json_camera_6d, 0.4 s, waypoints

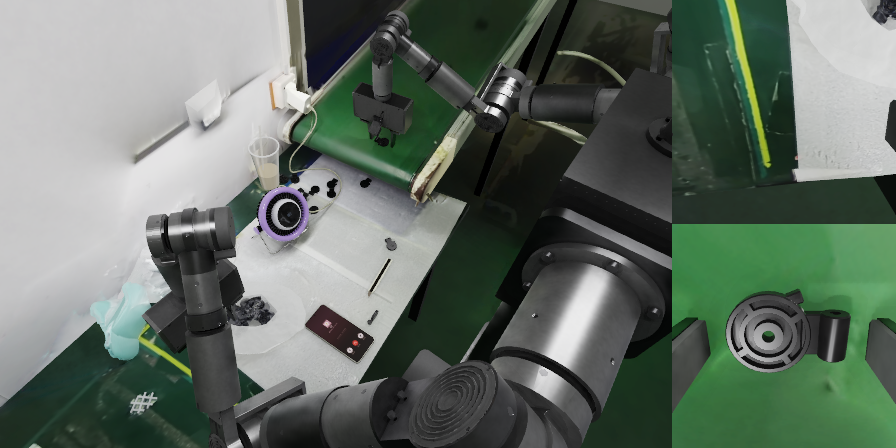R 130 -240 1189, 9 51 85, -85 -41 34, 58. L -226 199 784, 0 61 79, 66 -60 46, 80. Camera 969, -1 -63 -77
{"right": {"position": [0.130, -0.240, 1.189], "rotation": [-0.522, 0.754, -0.398, -0.848, -0.410, 0.336], "gripper": 0.058}, "left": {"position": [-0.226, 0.199, 0.784], "rotation": [-0.755, -0.518, 0.403, 0.656, -0.596, 0.463], "gripper": 0.080}}

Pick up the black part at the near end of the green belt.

{"right": {"position": [0.130, -0.238, 1.189], "rotation": [-0.520, 0.751, -0.406, -0.849, -0.406, 0.338], "gripper": 0.000}, "left": {"position": [-0.226, 0.202, 0.783], "rotation": [-0.755, -0.517, 0.404, 0.656, -0.596, 0.462], "gripper": 0.080}}
